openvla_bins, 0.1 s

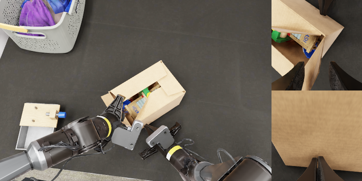R 42 129 821, -54 -45 71, 78 -58 23, 0. L -50 86 702, 25 -2 97, -39 91 12, 31. Camera 854, 0 -36 -93

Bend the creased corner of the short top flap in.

128 128 128 128 128 128 0 128 127 128 121 128 106 82
